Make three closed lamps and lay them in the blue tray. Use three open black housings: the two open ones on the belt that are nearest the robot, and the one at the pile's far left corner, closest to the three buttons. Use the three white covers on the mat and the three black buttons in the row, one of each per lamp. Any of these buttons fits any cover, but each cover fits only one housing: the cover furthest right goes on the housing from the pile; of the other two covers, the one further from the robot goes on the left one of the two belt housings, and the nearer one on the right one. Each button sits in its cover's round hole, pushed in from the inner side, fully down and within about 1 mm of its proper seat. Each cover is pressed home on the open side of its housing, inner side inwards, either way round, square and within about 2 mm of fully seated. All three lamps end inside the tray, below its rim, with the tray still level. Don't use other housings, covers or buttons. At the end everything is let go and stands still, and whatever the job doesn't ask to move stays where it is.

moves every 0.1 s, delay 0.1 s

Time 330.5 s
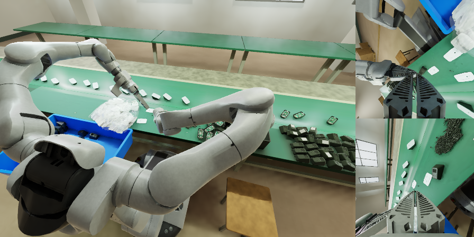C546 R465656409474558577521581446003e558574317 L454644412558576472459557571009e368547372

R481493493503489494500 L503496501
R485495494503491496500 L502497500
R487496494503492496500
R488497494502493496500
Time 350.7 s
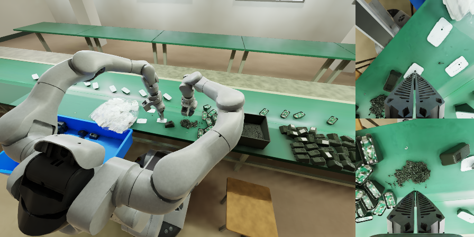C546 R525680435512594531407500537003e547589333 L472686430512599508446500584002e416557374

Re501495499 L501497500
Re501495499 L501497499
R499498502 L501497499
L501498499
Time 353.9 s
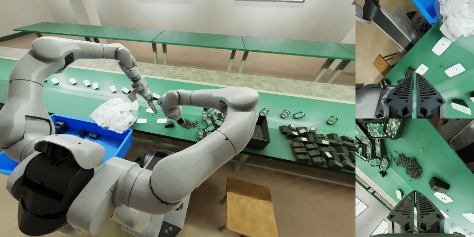C546 R499670426514576563418545463003e553581326 L464662421536593490449529581008e390545374

R491495495503489493500 L485475491493499490500
R489494495504488493500 L484476491493499490500
R486494494504486492500 L482474488491499489500
R490495495502490494500 L486482493493499492500
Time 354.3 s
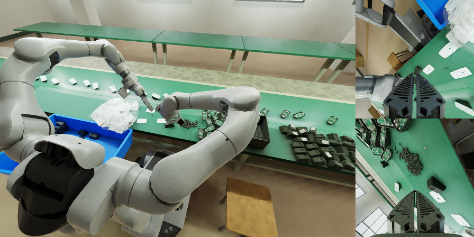C546 R494667424509571569432556452003e554579325 L458649415552583478456548576008e376545373

R490495495503489493500 L490488496496499495500
R486493495504485491500e504502495 L491490496496499496500
R483493491504483490500e504501495 L493494498498499498500
R484492492505483491500 L496500500
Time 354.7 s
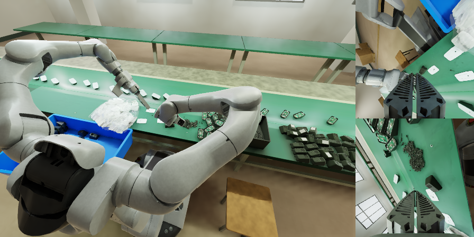C546 R488665421504567574448565444003e554578324 L455644412559576473459557572008e370545371

R484493492504483491500 L498502501
R485492493504484490500 L498501500
R485491493505484490500 L498501501
R483492493505483490500 L498501501
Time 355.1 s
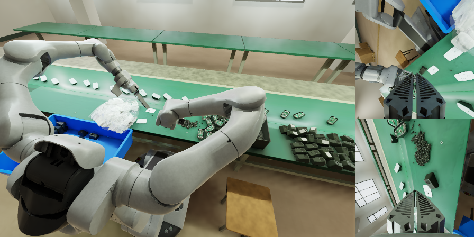C546 R482663418494563577471573438003e556576322 L455644412559576473459557572008e369545371

R483491493505483490500 L499502500
R483490493505483490500
R481489492505483490500
R478487492505483491500
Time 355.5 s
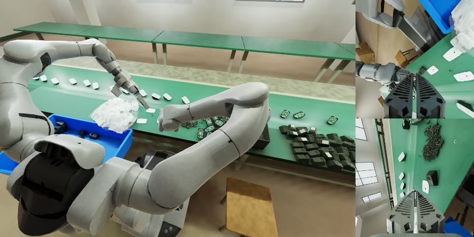C546 R475661414485560579497579439003e556571320 L454644412558577473459556572008e369545371

R473486491505483491500e496481498
R470485490505483491500e493480501
R471487488505484491500
R473488489505485492500
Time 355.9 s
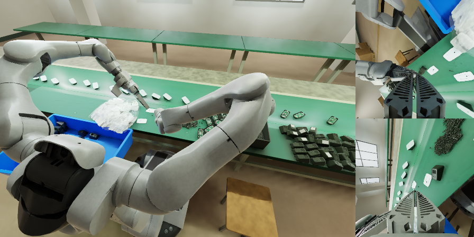C546 R466657410474558578520582446003e554564319 L454644412558577473459557572008e369545371

R479491492504489494500
R483492493503491495500
R485493494502492495500
R486493494502492496500
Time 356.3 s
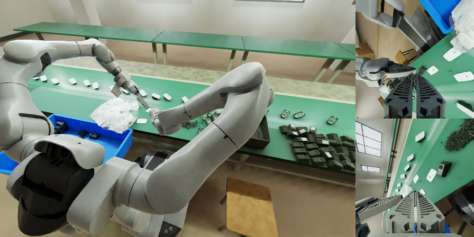C546 R459655407468557576535582454003e551557319 L454644412558577473459557572008e369545371

R488494495502493497500
R490496496501495498500
R492497497501496498500
R493497497501497498500
